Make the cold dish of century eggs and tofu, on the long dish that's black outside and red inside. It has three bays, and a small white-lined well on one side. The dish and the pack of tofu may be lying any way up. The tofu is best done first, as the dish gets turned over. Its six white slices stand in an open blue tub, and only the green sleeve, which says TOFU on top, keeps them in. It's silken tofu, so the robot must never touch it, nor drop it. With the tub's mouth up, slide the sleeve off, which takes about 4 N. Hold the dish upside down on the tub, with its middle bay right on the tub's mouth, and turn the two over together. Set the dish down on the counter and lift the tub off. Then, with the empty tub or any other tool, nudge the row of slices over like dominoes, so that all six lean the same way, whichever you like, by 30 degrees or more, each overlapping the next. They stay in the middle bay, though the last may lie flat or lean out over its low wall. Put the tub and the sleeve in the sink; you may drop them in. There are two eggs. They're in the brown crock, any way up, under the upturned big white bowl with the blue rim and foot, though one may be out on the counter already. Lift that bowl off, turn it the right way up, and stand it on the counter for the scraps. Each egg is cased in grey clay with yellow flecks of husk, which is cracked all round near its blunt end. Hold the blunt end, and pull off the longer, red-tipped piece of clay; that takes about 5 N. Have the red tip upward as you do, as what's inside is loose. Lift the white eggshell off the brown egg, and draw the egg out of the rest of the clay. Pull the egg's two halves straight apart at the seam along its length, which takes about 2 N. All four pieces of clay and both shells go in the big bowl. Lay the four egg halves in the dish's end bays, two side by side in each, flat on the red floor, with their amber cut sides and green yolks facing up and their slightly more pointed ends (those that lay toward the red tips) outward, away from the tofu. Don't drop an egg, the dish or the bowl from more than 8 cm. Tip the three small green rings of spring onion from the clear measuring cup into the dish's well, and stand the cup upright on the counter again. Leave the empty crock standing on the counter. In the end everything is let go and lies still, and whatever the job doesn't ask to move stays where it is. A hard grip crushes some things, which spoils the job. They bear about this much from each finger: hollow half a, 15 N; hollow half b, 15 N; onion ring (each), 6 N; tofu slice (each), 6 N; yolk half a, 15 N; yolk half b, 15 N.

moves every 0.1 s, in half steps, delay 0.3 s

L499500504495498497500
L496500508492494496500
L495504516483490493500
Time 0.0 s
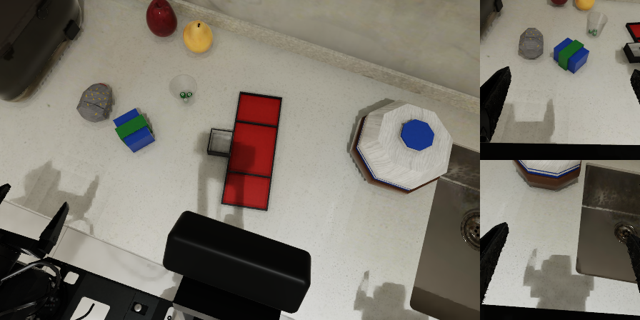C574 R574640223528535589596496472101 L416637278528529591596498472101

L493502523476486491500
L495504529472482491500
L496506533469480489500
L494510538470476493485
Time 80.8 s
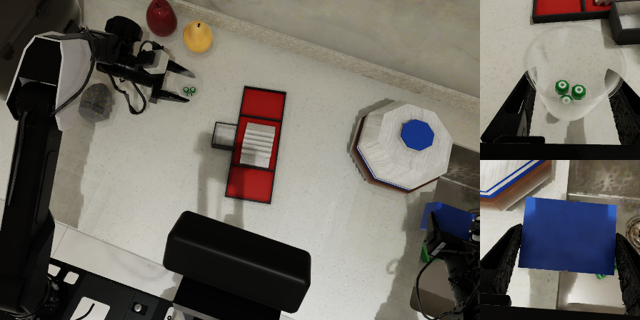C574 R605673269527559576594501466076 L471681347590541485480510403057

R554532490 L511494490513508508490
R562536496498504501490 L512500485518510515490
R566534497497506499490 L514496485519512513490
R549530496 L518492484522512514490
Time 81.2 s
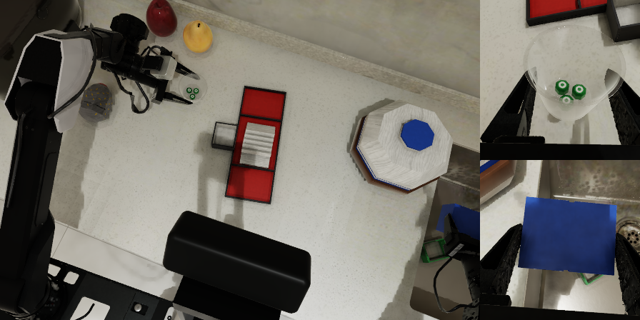C574 R616677269528558577594501465076 L473681346586550485473518405057

R537526496 L520498483525514519490
R524516496500502500523 L525494479530516520490
R511508494500502500523 L525492479530516520490
R499490498500502500516 L522492478528518520490
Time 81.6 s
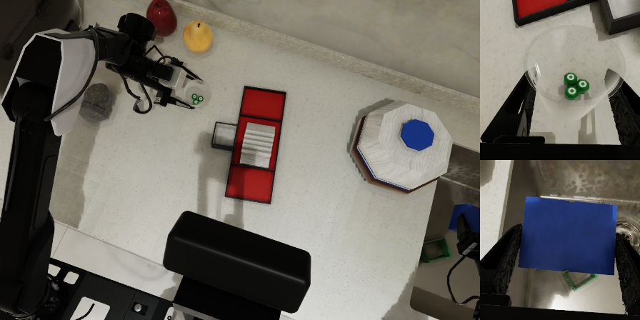C574 R626682269529558576593501463076 L475682343578562487464527411057

R492474503 L525494479528518520490
R476454516502500499500 L523494482527514516490
R461440528506498498500 L521494482524514515490
R457442529508496497500 L514496485519512513490
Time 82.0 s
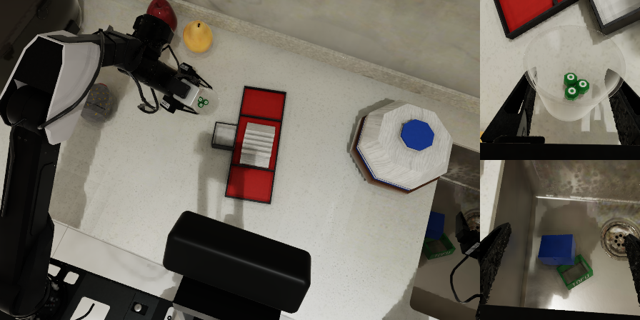C574 R628682269530558576593501462097 L479682339565575493449537423057

R451450531507496496500 L515496487516510509490
R446456535505498496500 L513498487516510511490
R437456540506496498500 L515498487516510511490
R454468528504496499500 L511496490511508507490
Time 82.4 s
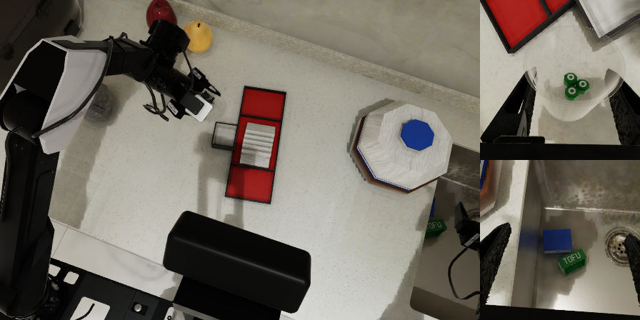C574 R622673274531556577592501462097 L482681337557582500438543434057

R454470528506496498500 L508496493508506504490
R449470532506498498500 L505498496508504506490
R436466541506494500500 L507500496508504506490
R453474530504494501500 L505498496505504503490
